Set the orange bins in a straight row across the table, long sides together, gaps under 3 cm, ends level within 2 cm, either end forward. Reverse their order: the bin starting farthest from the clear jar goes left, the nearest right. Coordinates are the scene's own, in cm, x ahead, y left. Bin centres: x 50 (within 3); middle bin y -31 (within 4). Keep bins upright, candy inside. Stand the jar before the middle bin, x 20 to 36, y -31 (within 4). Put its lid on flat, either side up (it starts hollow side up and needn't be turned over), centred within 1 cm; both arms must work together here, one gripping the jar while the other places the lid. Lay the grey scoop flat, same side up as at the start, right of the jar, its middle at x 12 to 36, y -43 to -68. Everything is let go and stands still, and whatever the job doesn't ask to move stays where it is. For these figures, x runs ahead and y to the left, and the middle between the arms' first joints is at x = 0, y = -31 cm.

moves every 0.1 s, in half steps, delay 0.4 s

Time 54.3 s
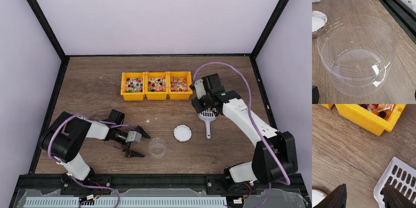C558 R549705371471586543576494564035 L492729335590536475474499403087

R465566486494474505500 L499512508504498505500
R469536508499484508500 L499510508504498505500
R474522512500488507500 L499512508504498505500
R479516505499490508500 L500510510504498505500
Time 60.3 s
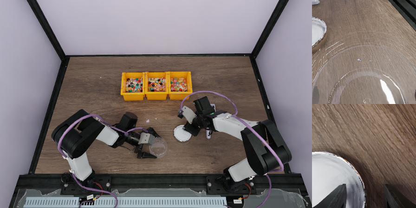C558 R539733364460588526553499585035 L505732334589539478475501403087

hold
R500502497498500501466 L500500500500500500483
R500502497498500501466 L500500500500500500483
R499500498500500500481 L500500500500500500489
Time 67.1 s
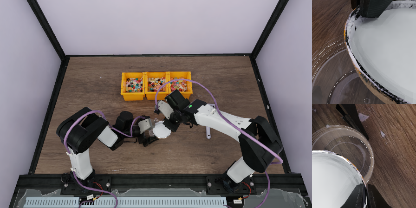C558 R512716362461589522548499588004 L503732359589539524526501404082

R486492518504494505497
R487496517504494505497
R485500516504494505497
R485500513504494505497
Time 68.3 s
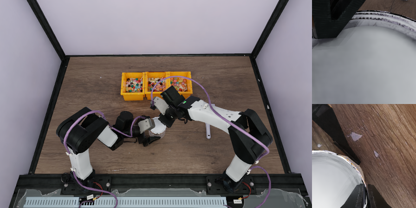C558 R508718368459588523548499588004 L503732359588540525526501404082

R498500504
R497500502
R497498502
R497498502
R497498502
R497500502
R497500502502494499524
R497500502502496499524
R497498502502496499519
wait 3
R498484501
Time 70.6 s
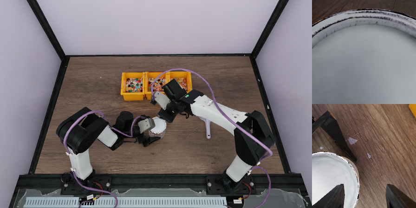C558 R513705370458587526548496588042 L502732359588540526527501404087

R520508466490494500500 L427458464499510496500
R513506471493496500500 L431448459498512497500
R510504473494496502500 L437446457494514499500
R508502474494496502500 L453466453488516501500
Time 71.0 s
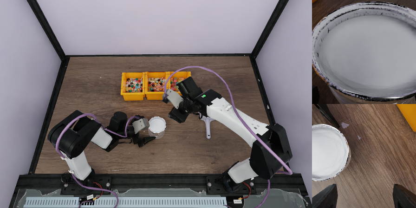C558 R522701366459587527547495588052 L493729359586540530532502405087

R508500474494496502500 L469488451484518502500
R508500474494498502500 L488508459482516503500
R510500476494498502500 L499510471486514501500
R508500477494498502500 L507500482493512498500
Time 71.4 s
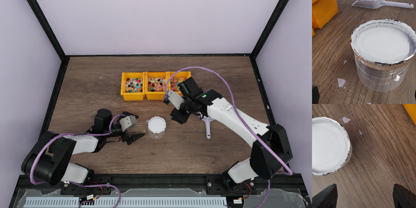C558 R522702366459588526547496588052 L480717357587536534533508406087

R508500477494498502500 L509492491496510495500
R508500477495498504500 L508488494498510494500
R508500477495498504500 L509488496501510494500
R508500477495498504500 L509486496501510494500
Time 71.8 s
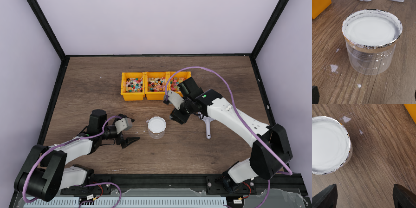C558 R522702366459588525547496588052 L479720354587541529531502405087

R508498477495498504500 L509486499501508494500
R508498477495498504500 L509486499501508494500
R506498481 L509486499501508494500
R505500484 L509486499501508494500
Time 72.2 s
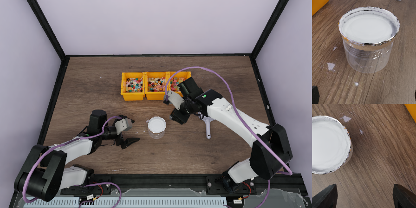C558 R522702366459588525546496588052 L479720353587541528530502405087

R507502485 L509486499501508494500
R507500485 L509486499501508494500
R505500486 L509486499501508494500
R505500486 L507486500501508494500
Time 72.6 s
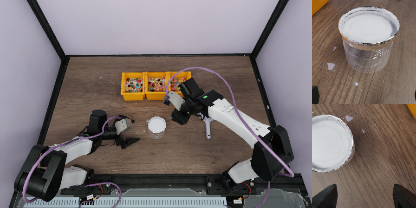C558 R522702365458588525546497589052 L479720353587541528530502405087

R507500485 L506490501499506496500
R505500486 L503496500
R505500486
R505500486 L502504499
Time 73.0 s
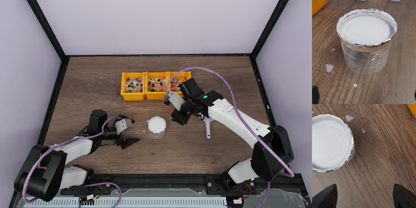C558 R522702365458588525546497589052 L479718353588539526528502404087

R505500486
R505500486
R505502486
R505500489
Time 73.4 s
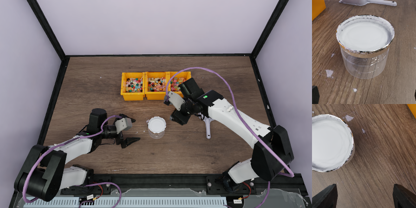C558 R522702365458588524546497589052 L480718353589539525527502404087

R504500495
hold
hold
hold
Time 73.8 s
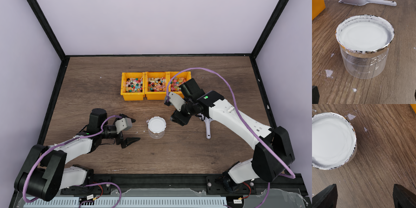C558 R523702363458588523546498589052 L480718353589539525527501404087

hold
hold
hold
hold
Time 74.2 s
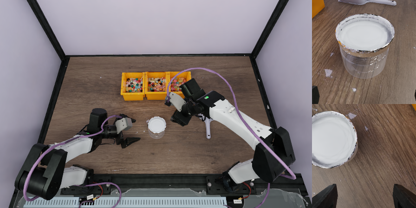C558 R523702363458588523546499589052 L480718353589539525527501404087

hold
hold
hold
hold
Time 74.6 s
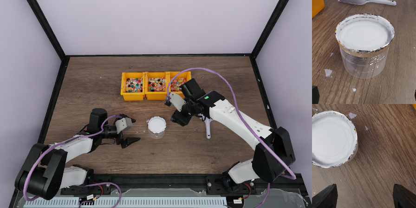C558 R523702363458588523546499589052 L480718353589539525527501404087

hold
hold
hold
hold
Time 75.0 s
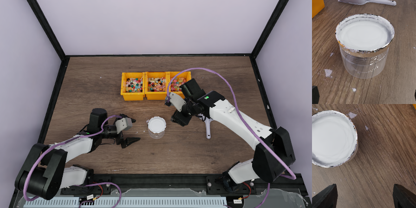C558 R523702363458588523546499589052 L480718353589539525527501404087

done
